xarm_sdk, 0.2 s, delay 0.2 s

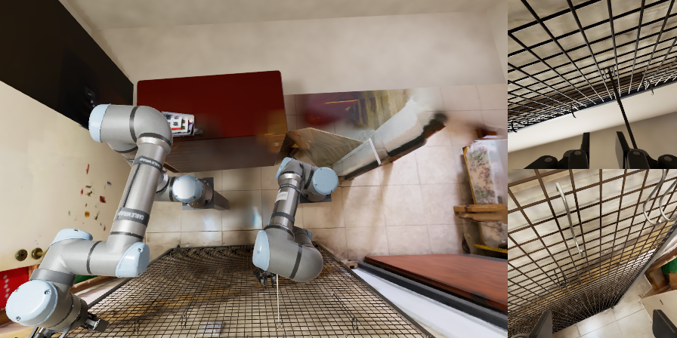R 405 -518 1595, 41 -19 -89, -40 -92 1, 88. L 406 24 1315, 52 -7 85, -21 96 21, 27. Camera 151 -21 2401, -20 1 -98, 6 100 0
right.set_servo_cartesian([405.4, -517.9, 1594.8, 179.2, -26.7, -23.1])
right.set_gripper_position(850)
left.set_servo_cartesian([405.6, 24.0, 1314.9, 13.8, 28.5, 18.9])
left.set_gripper_position(261)

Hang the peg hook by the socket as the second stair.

right.set_servo_cartesian([405.3, -517.9, 1594.8, 179.1, -26.6, -23.1])
left.set_servo_cartesian([402.3, -7.3, 1300.7, 28.1, 23.0, 39.9])
left.set_gripper_position(257)
